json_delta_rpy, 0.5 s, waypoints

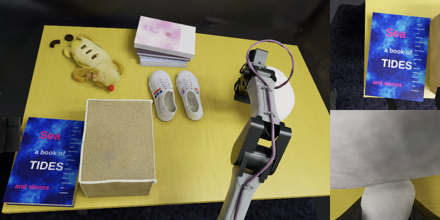R 531 -445 101, 34 -33 -88, -83 32 -45, 31. L 271 278 306, 47 1 -88, 3 -100 1, 90. Camera 1 2 853, 51 -15 -84, -8 -99 14

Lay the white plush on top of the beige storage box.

{"right": {"position": {"x": -27.5, "y": -6.3, "z": 8.4}, "rotation": {"roll": -1.8, "pitch": 6.1, "yaw": -1.6}, "grip": 0.00}, "left": {"position": {"x": -0.1, "y": 0.0, "z": 0.0}}}
